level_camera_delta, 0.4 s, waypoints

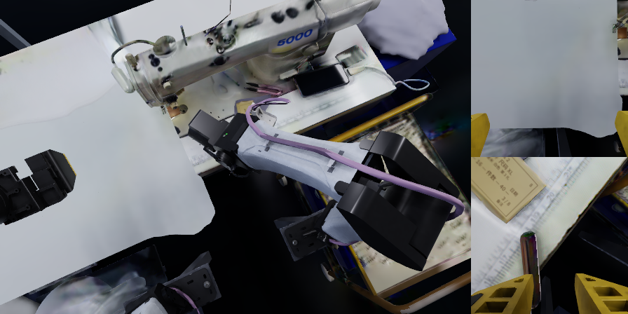R 37 660 165, 19 95 24, 89 -6 -46, 31. L -302 391 51, -18 90 40, 91 0 41, 94. Camera 704, 0 98 22, 100 0 0

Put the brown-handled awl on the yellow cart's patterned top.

R491533523502498504499
